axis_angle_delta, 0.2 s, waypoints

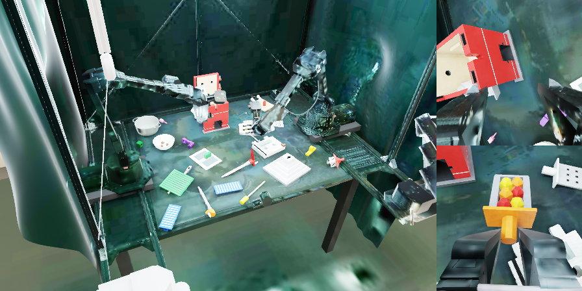R 19 -111 86, 75 -18 -64, -23 -97 1, 15. L 90 76 193, 40 -54 -74, -78 22 -59, 55. Camera -1021 484 936, 73 -30 -62, -38 -93 0

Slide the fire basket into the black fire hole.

right position: 0.5 3.2 -1.4; rotation: 0.23 -0.44 0.87 4.0; gripper: 0.0
left position: 0.0 0.0 0.0
